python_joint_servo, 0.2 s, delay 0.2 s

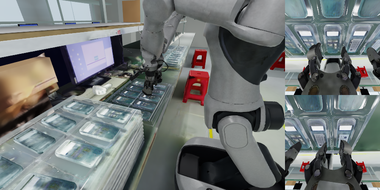R joints 33 -76 -60 -100 82 35 19, 373 -136 54, 0 0 -100, -3 -100 0, 40. L joints -24 -92 47 -84 -84 40 -22, 381 9 55, 1 0 -100, -4 -100 0, 62. Camera 157 718 457, 31 -81 -50, -93 -36 0
right.servo_j([0.577, -1.332, -1.039, -1.737, 1.439, 0.606, 0.339])
right.gripper.move(0.040)
left.servo_j([-0.410, -1.608, 0.822, -1.457, -1.474, 0.698, -0.385])
left.gripper.move(0.062)

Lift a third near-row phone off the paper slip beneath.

right.servo_j([0.583, -1.323, -1.045, -1.741, 1.437, 0.601, 0.342])
left.servo_j([-0.423, -1.632, 0.843, -1.452, -1.505, 0.678, -0.386])
